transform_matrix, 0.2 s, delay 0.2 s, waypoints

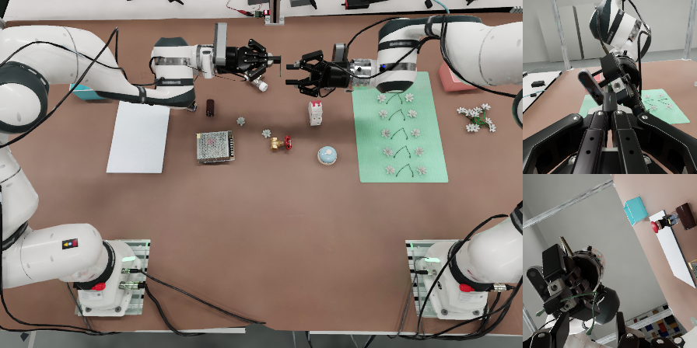R 527 -36 251, 2 100 0, -44 1 -90, 46. L 553 1 285, -1 -100 0, -100 1 -9, 3. Camera -53 25 1032, 33 3 -94, 0 -100 -3
right matrix: 0.896 -0.443 0.019 0.527 -0.015 0.013 1.000 -0.036 -0.443 -0.896 0.005 0.251; gripper: 0.046
left matrix: -0.088 -0.996 -0.014 0.553 0.001 0.014 -1.000 0.001 0.996 -0.088 0.000 0.285; gripper: 0.003

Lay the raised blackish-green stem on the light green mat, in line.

right matrix: 0.898 -0.440 0.013 0.526 -0.010 0.009 1.000 -0.036 -0.440 -0.898 0.004 0.251
left matrix: -0.093 -0.996 -0.010 0.552 -0.001 0.010 -1.000 0.004 0.996 -0.093 -0.002 0.286; gripper: 0.000
